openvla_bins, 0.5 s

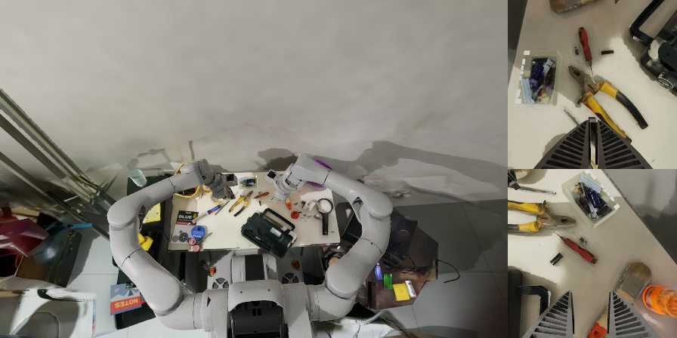R 113 129 1365, -13 31 94, 57 -76 33, 47. L -108 137 1379, 33 41 85, 11 88 -46, 7. Camera 1302, -2 -53 -85

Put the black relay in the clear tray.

153 147 119 128 137 160 101 145 96 148 132 134 137 11
